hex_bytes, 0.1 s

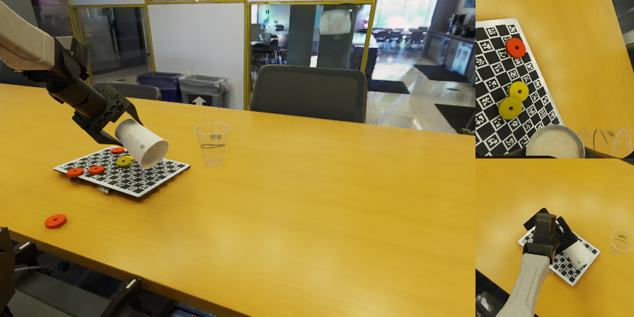R -266 258 657, 22 70 68, 64 -63 44, 65. Camera 377, 0 45 89, 100 0 0

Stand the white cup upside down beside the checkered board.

8B68638D97928DD95024E
